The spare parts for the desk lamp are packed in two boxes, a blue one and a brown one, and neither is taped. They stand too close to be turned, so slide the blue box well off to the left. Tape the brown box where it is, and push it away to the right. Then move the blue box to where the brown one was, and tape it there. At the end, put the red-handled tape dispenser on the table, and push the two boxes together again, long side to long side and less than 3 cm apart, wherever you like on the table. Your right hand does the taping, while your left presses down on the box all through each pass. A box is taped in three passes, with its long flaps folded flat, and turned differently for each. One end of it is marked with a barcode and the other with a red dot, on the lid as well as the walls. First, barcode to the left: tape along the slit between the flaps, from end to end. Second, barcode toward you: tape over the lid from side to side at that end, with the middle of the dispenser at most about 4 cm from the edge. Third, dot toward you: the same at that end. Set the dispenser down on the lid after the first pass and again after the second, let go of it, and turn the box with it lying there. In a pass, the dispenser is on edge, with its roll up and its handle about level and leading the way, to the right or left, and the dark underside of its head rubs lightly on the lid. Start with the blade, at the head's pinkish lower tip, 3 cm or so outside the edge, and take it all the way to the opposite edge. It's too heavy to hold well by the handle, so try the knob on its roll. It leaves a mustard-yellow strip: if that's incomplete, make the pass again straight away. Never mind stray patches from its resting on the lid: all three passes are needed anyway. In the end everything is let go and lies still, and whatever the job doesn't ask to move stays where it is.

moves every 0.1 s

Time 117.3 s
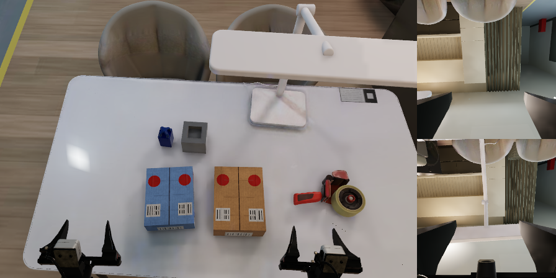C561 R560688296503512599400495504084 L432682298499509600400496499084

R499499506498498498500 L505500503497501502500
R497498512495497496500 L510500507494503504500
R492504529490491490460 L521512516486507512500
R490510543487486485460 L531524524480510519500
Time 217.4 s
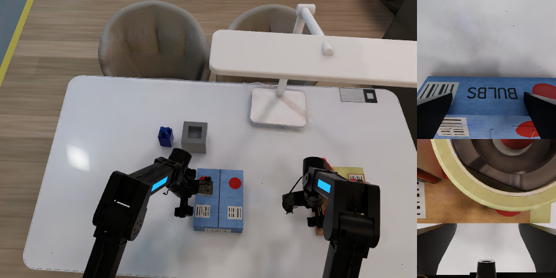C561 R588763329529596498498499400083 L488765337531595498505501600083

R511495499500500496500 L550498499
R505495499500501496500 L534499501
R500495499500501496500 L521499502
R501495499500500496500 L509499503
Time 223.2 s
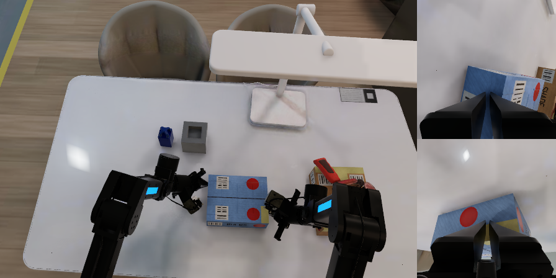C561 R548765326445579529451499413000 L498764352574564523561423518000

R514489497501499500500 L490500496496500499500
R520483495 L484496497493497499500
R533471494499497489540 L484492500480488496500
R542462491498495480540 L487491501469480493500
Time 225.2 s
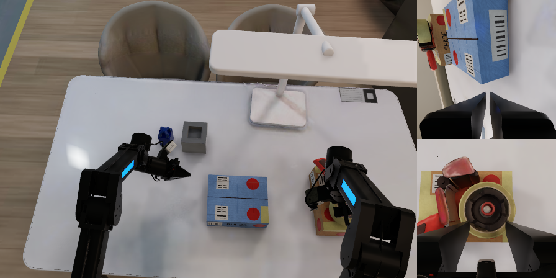C561 R601734325544590500498501400045 L484753354585552497448585511000

R502498498 L495497501488495499500
R502498497 L499501499495498500500
R502498498 L501503498
R502498499 L501503499
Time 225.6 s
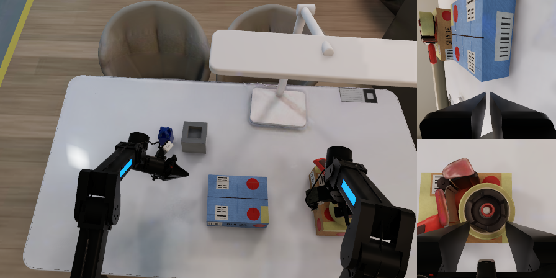C561 R602734324545589500498500400045 L482752354586551496449586500000

hold
hold
hold
hold
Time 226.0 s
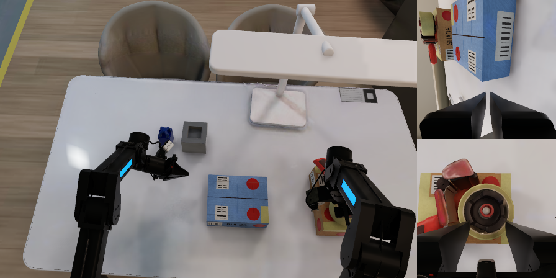C561 R602734324545589499499500400045 L483751354586551496449586500000

hold
L499502499
hold
hold
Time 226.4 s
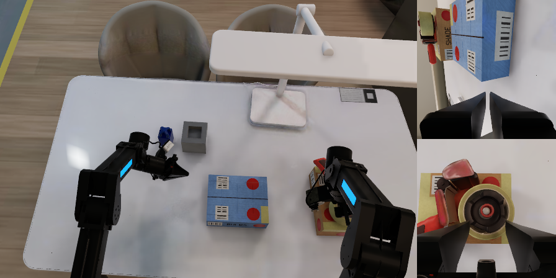C561 R602734324545589499499500400045 L482752354586551496448586500000

hold
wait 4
R504503500500499500500
R508505500500497500500
R511511500500496500500
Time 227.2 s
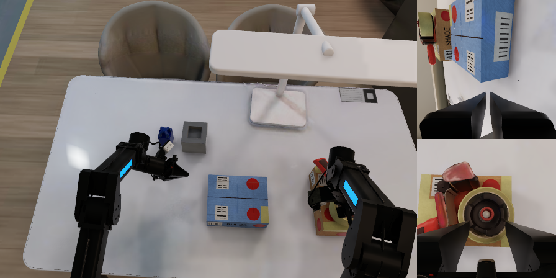C561 R604734324546589500500500400045 L482752354586552496448586500000

R512517500500495500500
R506521501500497500500
R502522501
R499518501
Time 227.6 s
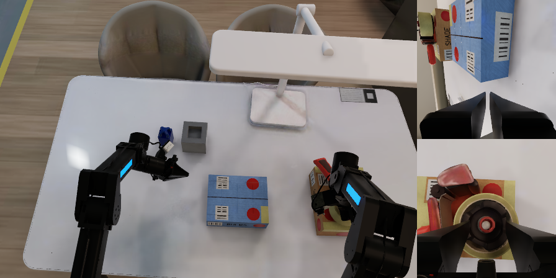C561 R608740324547588501503500400045 L482752354586552496448586500000

R498514500
R498509500
R498506499
R498505499499499502460
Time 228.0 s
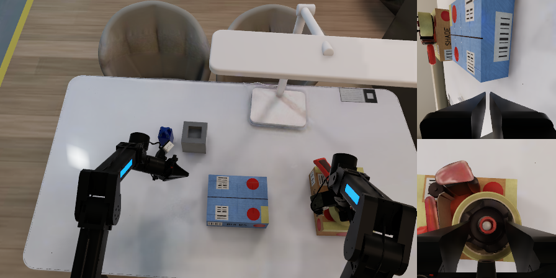C561 R608742324547588501503500400038 L482752354586552496448586500000

R498505499499499502460
R498504499500500501469
R497504501500500501478
R498504501500500501478
R498504500500499501478
R498492500
R498480500
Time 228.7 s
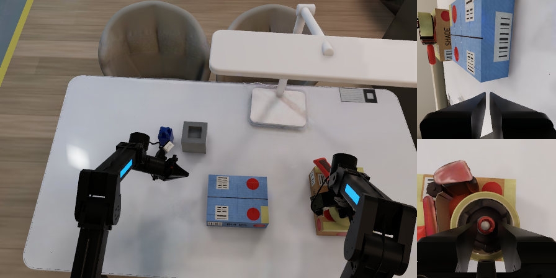C561 R607742324545589500504499400023 L482752354586552496448586500000

R496457500501501501490
R498434502502502499490
R497434506507513496490
R491448506510522495490
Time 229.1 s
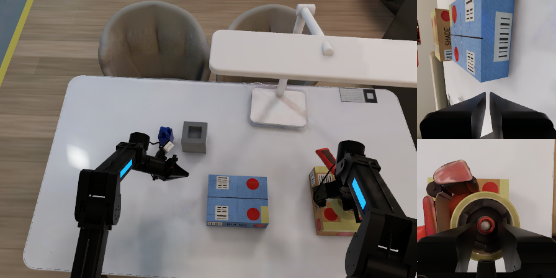C561 R603725324542591500497501400023 L482752354586552496448586500000

R482471501511532497490
R478481499513539497490
R477485502516543495490
R475488504517544494490
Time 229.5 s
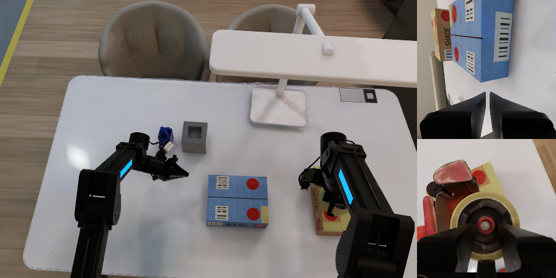C561 R592721324539592493454513412023 L482752354586552496448586500000

R472489504517544494490
R470489504518544494490
R468489504519543493490
R467489505520542492490
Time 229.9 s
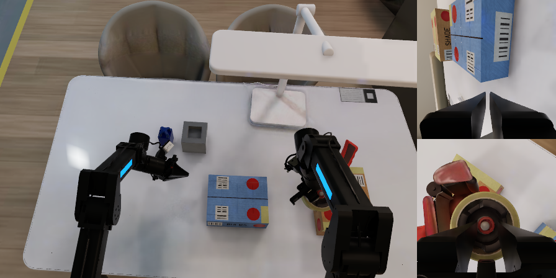C561 R577720326537592491417528451023 L482752354586552496448586500000

R465489505522541492490
R463489505524541493490
R459489507527539494490
R457487507530537495490
